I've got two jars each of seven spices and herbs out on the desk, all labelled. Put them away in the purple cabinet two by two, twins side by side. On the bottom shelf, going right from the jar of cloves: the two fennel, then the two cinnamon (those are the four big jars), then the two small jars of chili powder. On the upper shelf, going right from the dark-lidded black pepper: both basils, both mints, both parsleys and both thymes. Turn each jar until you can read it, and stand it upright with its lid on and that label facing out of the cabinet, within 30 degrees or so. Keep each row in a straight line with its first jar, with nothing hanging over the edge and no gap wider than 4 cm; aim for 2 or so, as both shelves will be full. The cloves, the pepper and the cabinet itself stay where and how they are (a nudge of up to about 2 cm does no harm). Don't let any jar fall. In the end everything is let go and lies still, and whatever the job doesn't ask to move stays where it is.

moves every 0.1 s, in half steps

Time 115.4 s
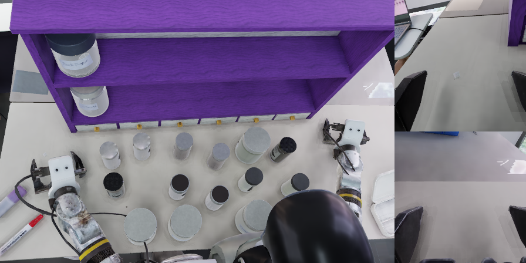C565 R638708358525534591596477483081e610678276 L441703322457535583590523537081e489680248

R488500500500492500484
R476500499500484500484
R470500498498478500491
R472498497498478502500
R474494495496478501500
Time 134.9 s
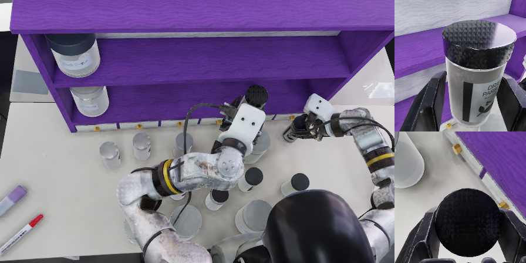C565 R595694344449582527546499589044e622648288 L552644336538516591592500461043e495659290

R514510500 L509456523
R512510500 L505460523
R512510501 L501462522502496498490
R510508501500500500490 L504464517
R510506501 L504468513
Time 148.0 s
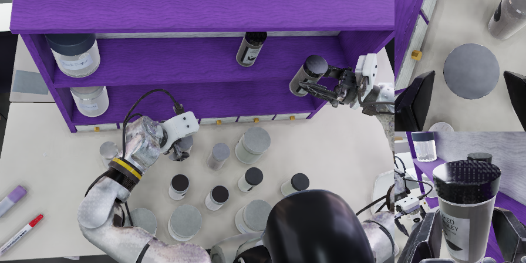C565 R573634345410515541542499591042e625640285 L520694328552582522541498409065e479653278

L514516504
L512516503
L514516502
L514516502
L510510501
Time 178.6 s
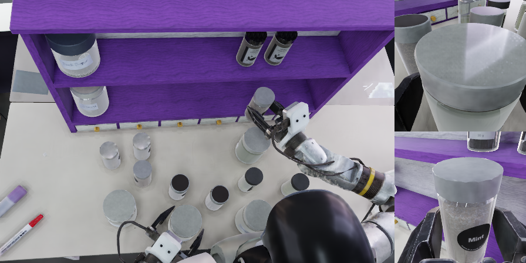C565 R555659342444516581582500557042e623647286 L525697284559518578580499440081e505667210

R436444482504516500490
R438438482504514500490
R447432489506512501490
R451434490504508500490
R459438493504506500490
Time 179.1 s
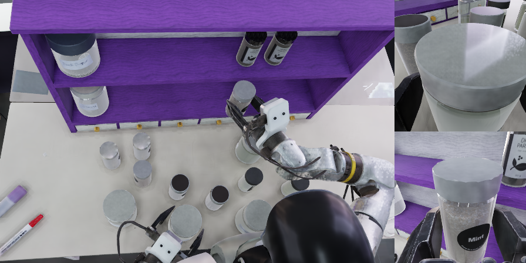C565 R541647338449516585586499551042e612647298 L525697284559518578580499440081e505667210

R466448498
R477452505502502502490
R485454510501498504490
R489456511503496504490
R487460508503496504490
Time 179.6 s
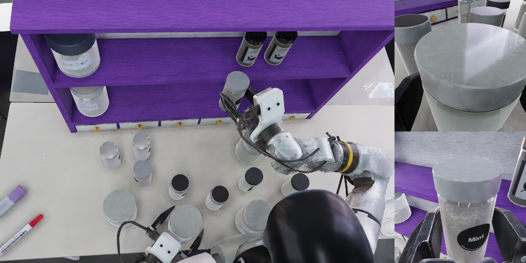C565 R537641339449518584585498552042e607642302 L525697284559518578580499440081e505667210

R489462507505496505490
R489464505505496505490
R491466505505496505490e487500506
R491462505505498505490e485502508
R489462505505498505490
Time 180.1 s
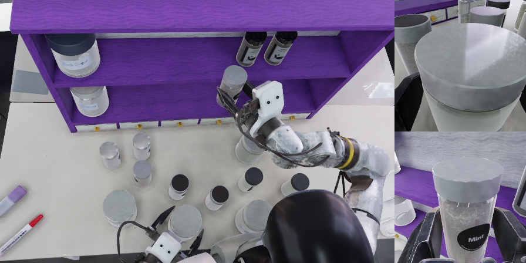C565 R535638340446518583584499555042e605642303 L525697284559518578580499440081e505667210

R495470505505500505490
R496474503505500505490
R498478500505500505490
R498478502505500505490
R496478500505500505490
R498478500505500505490
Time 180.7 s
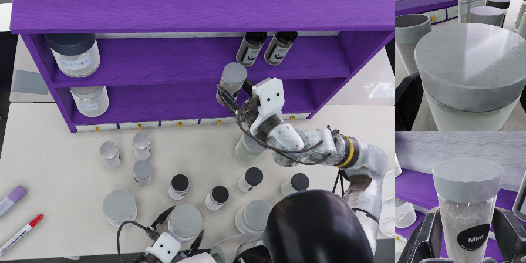C565 R534636340446517582584499555042e604641303 L525697284559518578580499440081e505667210

R498482502
R500488502
R500494502
hold
hold
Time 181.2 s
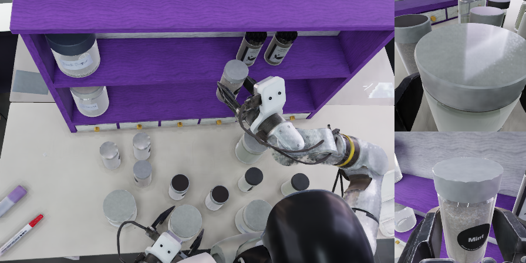C565 R534634340446515583584499555042e604641303 L525697284559518578580499440081e505667210

hold
hold
L500498500500500500460
L500498500500500500460
L500498500500500500460
L500498500500500500460
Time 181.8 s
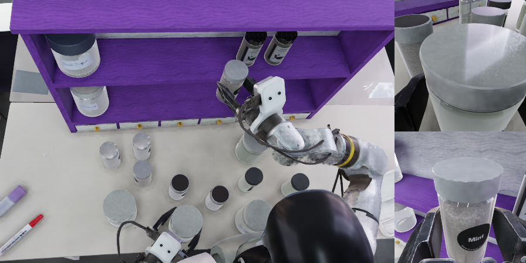C565 R534634340446515583584499555042e604641303 L525697284559518579580499440070e505666210

L500490498500500500460
L502484498
L500476498
L498472498
L493460493
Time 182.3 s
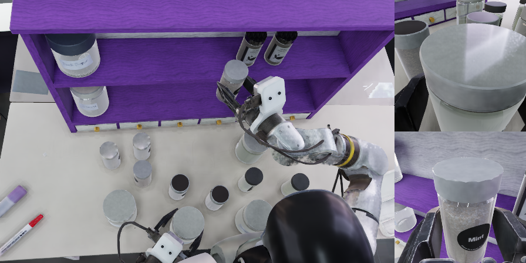C565 R534634340446515583584499555042e604641303 L525694282559520578580498440070e505663208

L487448488
L472426484
L458410485
L451406508508496499490
L451410534508494499490
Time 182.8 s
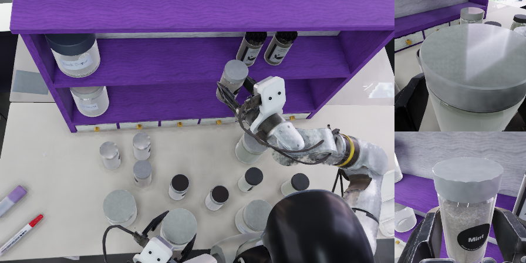C565 R534634340446515583584499555042e604641303 L518680280559520578580498440070e501651204

L468442532506494501490
L482470516
L491490505
L496494503
L496494503
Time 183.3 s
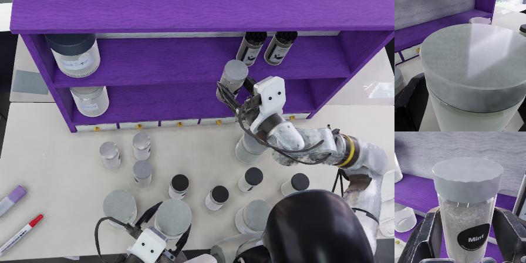C565 R534634340446515583584499555042e604641303 L516675282557520580581498442070e498648205

L496494503
L498496502
hold
hold
R497494508500498500490 L492488515502498500490
R492490517500496500490 L484476532
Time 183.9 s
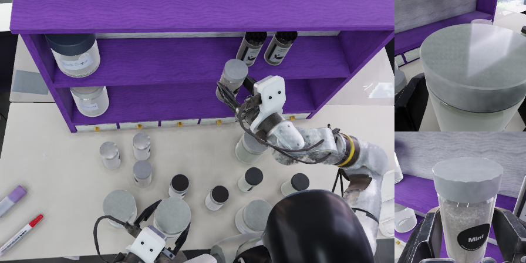C565 R534633341445514583583499555042e604641303 L515673284557519580582500442070e496648206

R490492529 L477470554500492498490
R491498537500498500490 L473472567500488498490
R496502534 L476478560498488500490
R498504534500504498490 L480488564498488500490e448504548
R497504536500508498490 L481496572498486500490
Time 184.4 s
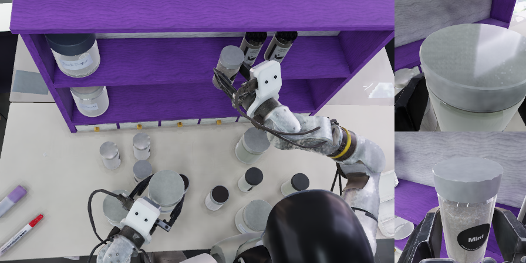C565 R532633348445514582583499555042e601640304 L511668298552518583585500447070e485650214

R497506540500512498490e473512509 L482500582500484500490
R498506530500510498490e479512507 L481506558496486500490
R503504527500514500490 L485514557494486499490
R509502527500520500490 L487512569496486500490
R503502527500524500490 L492510584500484502490
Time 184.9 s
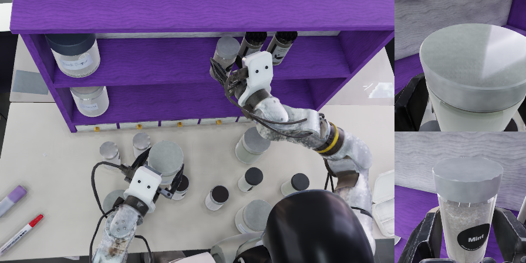C565 R531634354454516587588499547042e596642306 L510667313546516587589500454070e476654228

R502502518502516500490 L491514559496488501490
R505502521502524500490 L493518558494486501490
R505504525502530500490 L496514566496484501490
R503506527500532500490 L504504581500482502490
R509504527502530500490 L506514581496480503490
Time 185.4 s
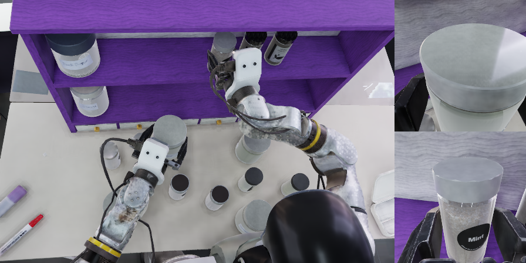C565 R531636359471515594595499530042e589642307 L512668328538516591593498462070e474660244

R507502521502522500490 L503514569496484503490
R506502517502518500490 L499516570497490506490
R504500515502516500490 L494516576499494506490
R501500510502514500490 L494512580501496506490
R503498510502514500490 L488512579503490506490
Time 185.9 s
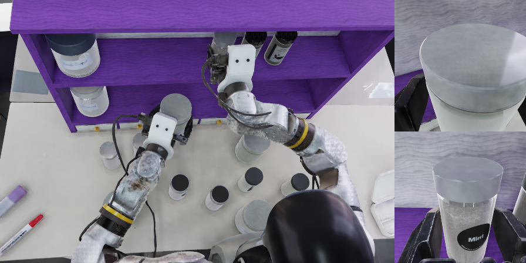C565 R532637363483516597599499517042e584642307 L514673344533519592594496467070e478667260

R503500508502512498490 L484518581501484506490
R503498508502510498490 L482516580503482506490
R501498506502506498490 L480508560503486506490
R501498504502506500490 L480504550505486507490
R500498504502506500490 L484498544507486505490
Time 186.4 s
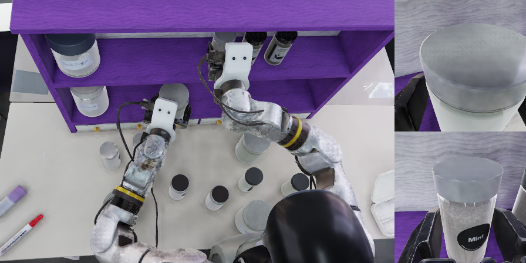C565 R532638364490516598599499511042e581642307 L513680355525523594597496475070e484670269

R498498502 L490494545509486505490
R498498502502504498490 L489490539509486505490
R500496502 L488486535509488505490
L491484525507492505490
R500498502502504498490 L491488521505494505490
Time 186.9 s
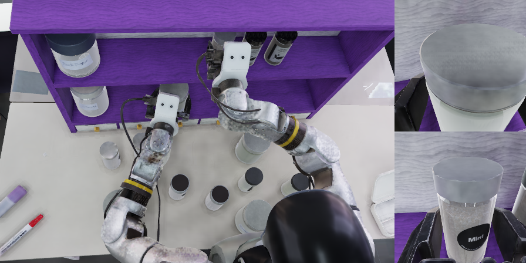C565 R532638365492516598600499508042e580642307 L513682361519521596598497482070e488672273

R498502502502506498490 L494492519505496505490
R498504504504506500490 L494496519503494504490
R500502504504506500490 L494500519503494504490
R500502504504506499490 L494504517501496506490
R500504502 L494504513499498506490
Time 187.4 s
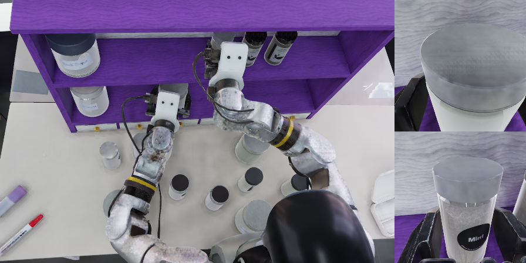C565 R532639366497515599600500503042e578642307 L512682363516518597599497484070e490673274

L495502507499498506490
L495502505
L495502505
L495502505
L495502505
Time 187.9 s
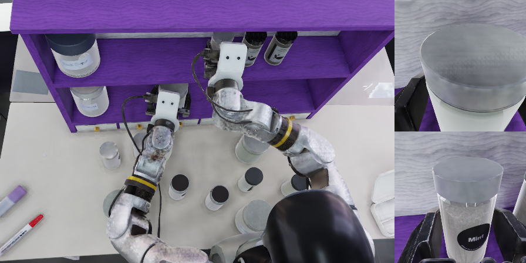C565 R532639366498514599600499503042e578642307 L512682364516517597599498485070e490673275

L496502503
L496502503
L496502501
hold
hold
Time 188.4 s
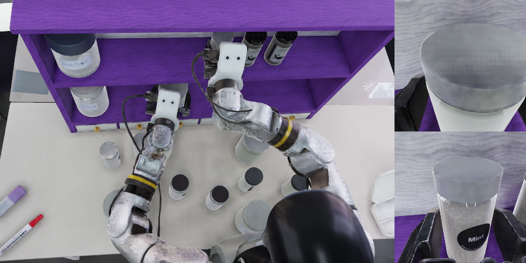C565 R532639366498514599600499503042e578642307 L512682364515518597599499485070e490673275

hold
R500502500498500500515 L498500500498500500514
R500502500498500500515 L498500500498500500513
R500502500498500500513 L498500498500500500511
R500498498 L506484501506502497500
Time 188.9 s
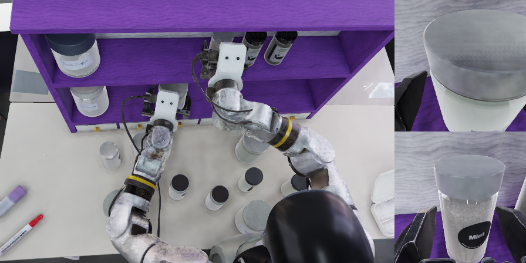C565 R532640366498515599600498503055e578642307 L511684364514521597599500486081e490673275

R499498492 L504482497506502497500
R500500484 L505486493
R499500478 L501488488
R501504474 L500490486
R500504466502500502500 L500490484
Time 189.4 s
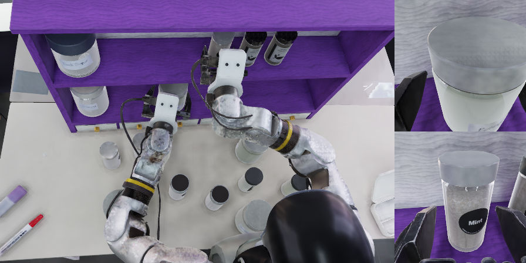C565 R532640362498515599600498502055e578644306 L511683362514519597599500485081e489673273

R501506460 L502490484
R501508448506500503500 L500490484
R502512440508500501500 L500490484
R501512442508500501500 L500490482
R500510450510498501500e477582475 L500488482
